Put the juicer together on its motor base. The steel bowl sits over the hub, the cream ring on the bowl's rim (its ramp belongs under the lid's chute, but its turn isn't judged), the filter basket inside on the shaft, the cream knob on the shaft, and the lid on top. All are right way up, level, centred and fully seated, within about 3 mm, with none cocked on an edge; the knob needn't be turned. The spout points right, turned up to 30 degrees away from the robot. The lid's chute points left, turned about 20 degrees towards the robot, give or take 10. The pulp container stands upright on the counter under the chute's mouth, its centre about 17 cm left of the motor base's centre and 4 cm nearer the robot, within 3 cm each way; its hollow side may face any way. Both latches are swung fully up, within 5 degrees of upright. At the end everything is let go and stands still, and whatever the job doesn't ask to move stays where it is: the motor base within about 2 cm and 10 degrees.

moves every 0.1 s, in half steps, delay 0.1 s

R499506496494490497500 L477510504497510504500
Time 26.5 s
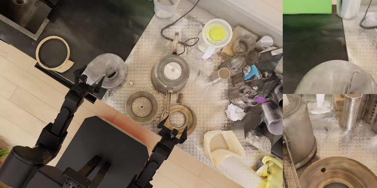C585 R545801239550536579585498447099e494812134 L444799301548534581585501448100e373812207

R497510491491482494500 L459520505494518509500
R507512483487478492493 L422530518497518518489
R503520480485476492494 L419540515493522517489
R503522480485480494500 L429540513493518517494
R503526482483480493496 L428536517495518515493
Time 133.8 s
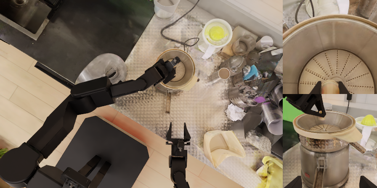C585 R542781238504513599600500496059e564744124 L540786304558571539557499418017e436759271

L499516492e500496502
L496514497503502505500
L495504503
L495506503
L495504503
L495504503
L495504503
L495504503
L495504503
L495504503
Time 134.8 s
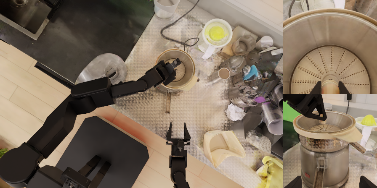C585 R542781238504513599600500496059e564744124 L540788302558572537555498417017e437759271

L497504504
L497502504
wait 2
L502506502
L504512503
L504514503
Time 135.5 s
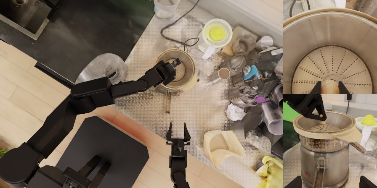C585 R542781238504513599600500496059e564744124 L540788303558572538555499417017e436759271

L506516499
L509518495
L509516491
L510512487
L508508487
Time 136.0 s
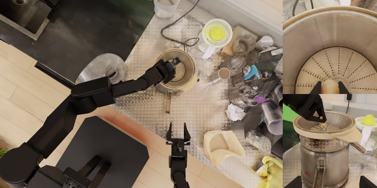C585 R542781238504513599600500496059e564744124 L540791305558572539556500417017e437759271

L506508487
L506506487
L508506489
L508504489
L506506487
L506506487
L508506487
L508504489
L506506487
L506506487
L508506487
L508504489
L508506487
L508502487
L510500485
L508500489
L505500493
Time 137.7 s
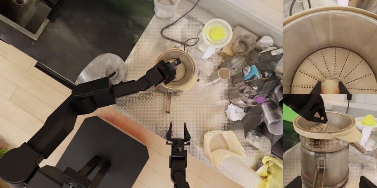C585 R542781238504513599600500496059e564744124 L541791304558572538556499417017e438759270

L505500495
L505500495
L505500495
L503500496
hold
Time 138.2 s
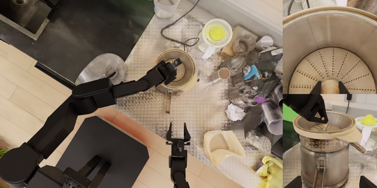C585 R542781238504513599600500496059e564744124 L542791303558572538556499417017e438759270

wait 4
L502504498
L502508500
L500514502
L500516502
L498518502
L500518500
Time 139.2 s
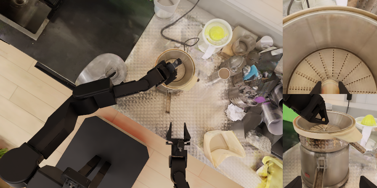C585 R542781238504513599600500496059e564744124 L542792304558572539556500417017e438759270

L500516498
L499514496
L499510496
L497510495
L497510495
L499510496
L498512498
L499510496
L497510495
L499510496
L499510496
L499510496
L497510495
L497510495
L499510496
L497508495
L495504493
L495502493
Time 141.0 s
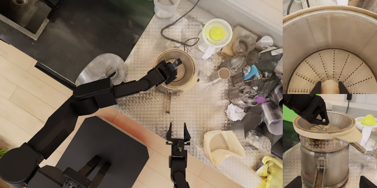C585 R542781238504513599600500496059e564744124 L542793304558572539556500417017e439759269

L495500493
L495504493
L494506497
L494508501
L494510501
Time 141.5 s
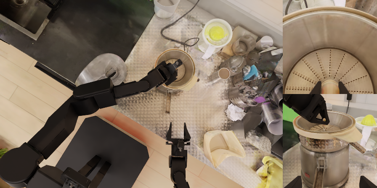C585 R542781238504513599600500496059e564744124 L542792303558572538556499417017e439759269

L494510501
L494510501
L492510501
L493508503
L495504503
L495502505
L495502505
L495502505
L495502505
L495502505
L495502505
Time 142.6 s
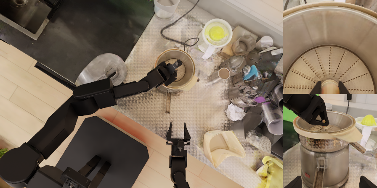C585 R542781238504513599600500496059e564744124 L542793303558572538556499417017e439760269

L498500502
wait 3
L501502496
L499506494
L499510496
L498512498
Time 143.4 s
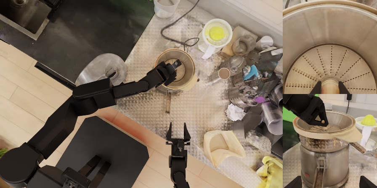C585 R542781238504513599600500496059e564744124 L542793303558572538556499417017e438760269

L498514500
L498518500
L498516500
L498516498
L496516497
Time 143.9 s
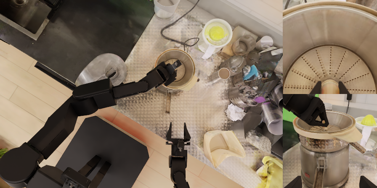C585 R542781238504513599600500496059e564744124 L542793303559571539555499417017e438761269

L496516497
L496516497
L496516497
L496516497
L496514497
L496514497
L496514497
L496514497
L496514497
L496514497
L496514497
L496514497
L496510499
L496506499
L494504499
L494500499
L498496498
L498494498
L498496498
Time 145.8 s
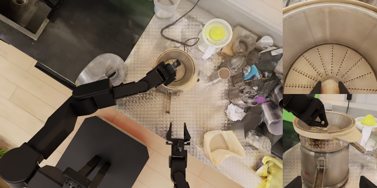C585 R542781238504513599600500496059e564744124 L541794303558571539556499417017e438761269

L498496500
L498496500
L498494498
L498494498
L498494498
L498496500
L498496500
L498496500
L498494498
L498494498
L498494498
L498496498
L498502500
L498506500
L498510498
L498510500
L498510500
L498510500
L498510500
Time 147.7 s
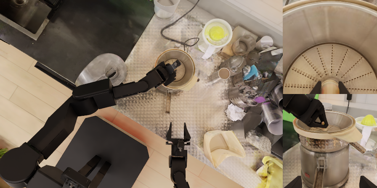C585 R542781238504513599600500496059e564744124 L541794303559571539556499417017e438761269

L498510498
L498510498
L498510500
L498510500
L498510498
L498510500
L498510498
L498510500
L498510500
L498510500
L498510500
L498510498
R515504484490498498500 L498510500500500502518
R529508468482496497500 L498510500500500502518
R557508450475498494500 L493492495500500500512
R569508446471498491500 L491458494
R563504460479500491500 L490456496
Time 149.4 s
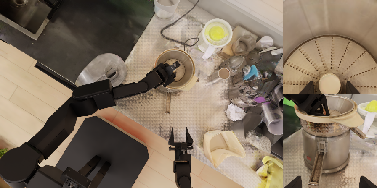C585 R546784231498527596600499502059e564736119 L540797302556573538556500417034e437762269

R563504460479502493500 L490450496
R558510455475498494500 L489444494
R561502459481500491500 L495442495503502494500
R568504456479502491496 L497424493503502492500
R563508451475498494500 L493404493505502493500
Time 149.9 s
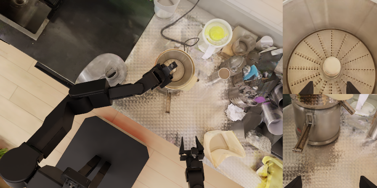C585 R556786221496546588600495507059e562725111 L535793299555575537556499417034e433763271

R566502458479502493500 L494402497508502491500e488462524
R569502460481504493500 L480402501508502489500
R559502459479498495500 L461410494508502491500
R565498460479500491500 L456422495508502491500
R569494460481502491500 L456452497508502491510
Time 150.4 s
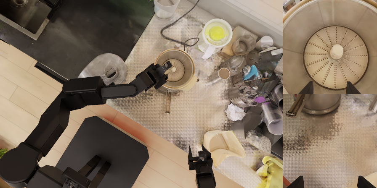C585 R566790209493565576599495514055e561719108 L527781298555575538558499418034e426761275

R561498461481500493500 L450484494506502491510
R566500458481502491500 L438510496505500493506
R551494474489504492500 L457502501505500495500
R549494471489502492500 L462492498505502493506
R546498465483498493500 L458490497506500491506
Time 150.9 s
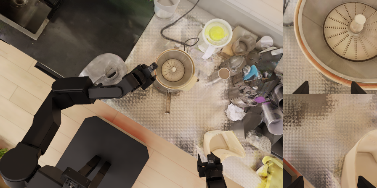C585 R575792201493576564598494518055e560717106 L514785297555573540559500419045e413766277

R561498459481500491500 L439506498505498493500
R551494476489502492500 L455504503503498494500
R541494482493504493495 L461492502505500493506e455522493
R531496485493500495495 L457490501506500491506
R533496481491500494500 L441504503502498490500
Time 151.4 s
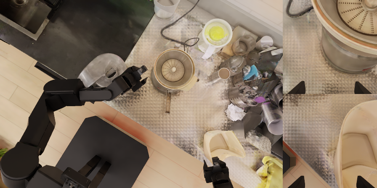C585 R582793193494584553597494522052e559717106 L503792296556572542559501419053e401772276

R530494491495502495500 L454498509503498494500
R518494499 L460488508505498493507
R511494506 L459488504506500489507
R507494505 L438502506504498490500
R507494505 L452502510503496494500
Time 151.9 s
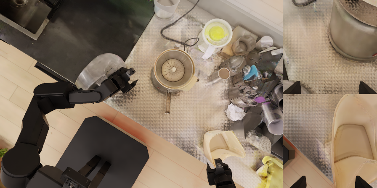C585 R585793191495587550597493522050e559717106 L489799296556570544560501420060e388777272

R507496505 L460492508503498492506
R507496505 L461488504506500489506
R507496505 L438502508503498492500
R507496505 L454502509
R507496505 L462490510505498493507e456506483
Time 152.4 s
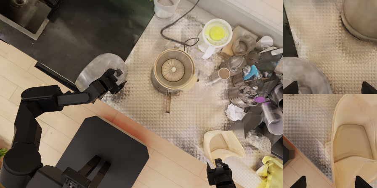C585 R585793191495587550597493522050e559717106 L475808296556570545562501422066e373780268

R505496505 L460490508506498489507e449506476
R503498505 L436506510505496493500
L454500511505496495500
R499500504 L468486513505496493505
R499500504 L476482510506498491505
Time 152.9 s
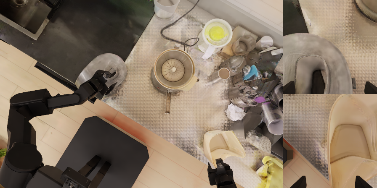C585 R586793191496586550597492521050e559717106 L463814295556568547563501423073e360781262

R499500504 L464492510503498492500
R499500504 L468492513503498494500
R499500504 L480482513505498495500
R497500504 L496474514505500493500
L496474512503500492500
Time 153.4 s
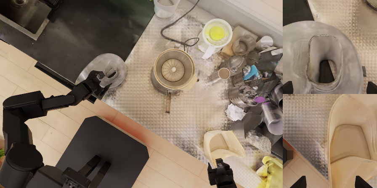C585 R586793191496586550597492521050e559717106 L456818295556568547564501423077e354780259

L494476513503498492500
L490478515505498495500
L494476513505498495500
L494474513505498493500
L496474514505498493500
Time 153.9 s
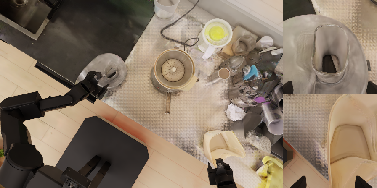C585 R586793191496586550597492521050e559717106 L453820295556567548564501423077e351780258

L498476514503500494500
L504470515503500492500
L505468519505498493500
L505470517505498495500
L506472515505498495500
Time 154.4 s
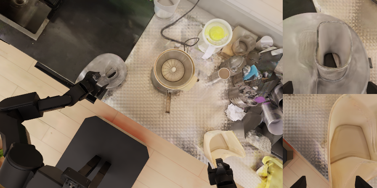C585 R586793191496586550597492521050e559717106 L451821295557567548564500423077e350779257

L508472513505500495500
L508472513505500495500
L508472513505498495500
L506472513505498495500
L508470513505500495500
L508470511505500495500
L510470514505500495500
L510470514505500495500
L510470514505500495500
R499516508 L512472516505500493500
R499532518500496500500 L514472516505500493500
R493546521500494502500 L512474516505500495500
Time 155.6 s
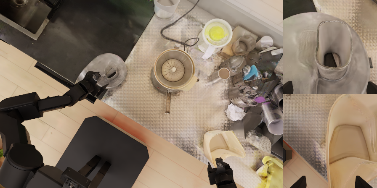C585 R586794193496586550597491522050e560718107 L451821295557567548564500423077e350779257

R499548516 L512472516505500495500
R504534501 L510472516505498495500
R503536496495500503500 L509472518505498495500
R503536496 L512472516505500495500
R500536498 L512472516505500495500
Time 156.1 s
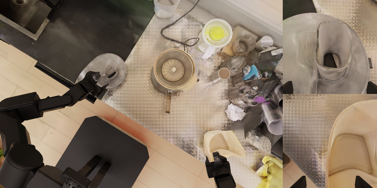C585 R585800198495585552596490525050e562723111 L451821295557567548564500423077e350779257

R499534496 L510472516505498495500
R501530494 L509470518505498495500
R501528494 L512470516505500495500
R499528494 L512470516505500495500
R501530494 L512470516505500495500
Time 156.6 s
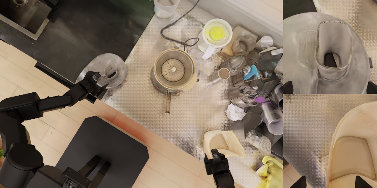C585 R585803201494585552596491526050e563726114 L451821295557567548564500423077e350779257

R499530494 L512472516505500493500
R500526490 L512472516505500493500
R500520488 L510472516505498495500
R502516486 L510472516505498495500
R502516486 L512472516505500495500
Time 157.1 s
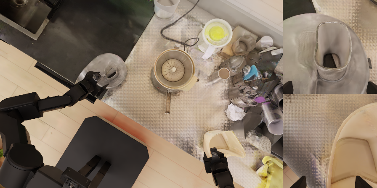C585 R585806202494585552596491526050e564727115 L451820295557567548564500423077e350779257

R502516486 L512472516505500495500
R502516486 L510472516505498495500
R502516486 L510472516505498495500
R500516488 L512472516505500495500
R499512492 L512472516505500495500
R499506496 L512472516505500495500
R501504496 L510472516505498495500
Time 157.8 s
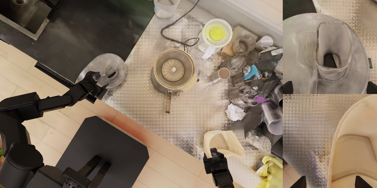C585 R585807200494586551596492525050e564727115 L451821295557567548564500423077e350779257

R501504496 L509472518505498495500
R501504496 L512470516505500495500
R501504496 L512472514505500495500
R501504496 L512472516505500495500
L512470516505500495500
L512470516505498495500
L512470516505498493500
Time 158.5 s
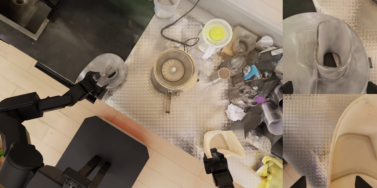C585 R585807200494586551597492525050e564728115 L451821295557567548564500423077e350779257

L514470516505500493500
L512470514505500495500
L512472516505500495500
L512470516505500495500
L512474514505500495500
L514476514505498493500
L514480514505498495500
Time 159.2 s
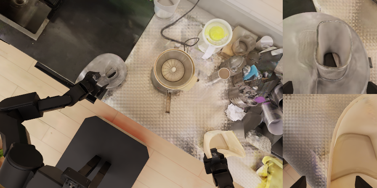C585 R585808200494586550597492525050e564728115 L451821295557567548564500423077e350779257

L515482510505500495500
L515480510505500495500
L513480510503500494500
L513480508
L513480510
L513478510503500494500
L513478510503500494500
L513478510503498494500
L513478510503498494500
L515478508503500494500
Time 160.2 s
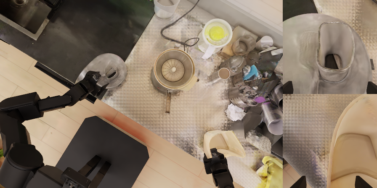C585 R585808200494586550597492525050e564728115 L451821295557566549564501424077e350780257

L513478508503500494500
L513478508503500494500
L513478508503500494500
L513478508503500494500
L513478508503500494500
L513478508503500494500
L525486518503504494500
L536500526503506496500
L526500528
L520504528502500500500
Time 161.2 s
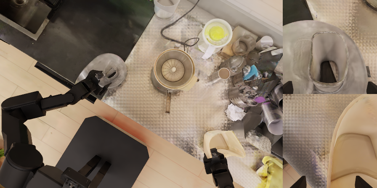C585 R585808200494586550597492525050e564728115 L456821297560565547562500422077e353781258

L519508521500504500500
L523508522
L517504521
L516504515
L514504512
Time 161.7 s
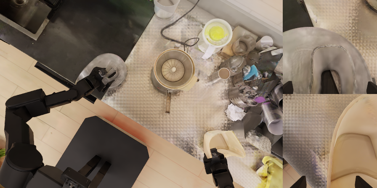C585 R585808200494586550597492525050e564728115 L459824300560565546561499421077e357781259

L514502514
L514502516
L514502514
L512500512
L509496509
